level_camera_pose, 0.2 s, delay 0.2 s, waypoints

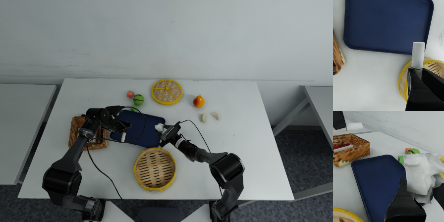R -17 899 467, -69 26 68, 68 -10 73, 42. L -198 848 432, 29 94 18, 96 -28 -9, 14. Camera 1045, 1 84 54, 100 -2 0
R496725367431526568568490573042 L451712358529594518596472491014

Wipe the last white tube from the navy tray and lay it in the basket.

R513720369444524579579487560038 L436717363528594520596473492000
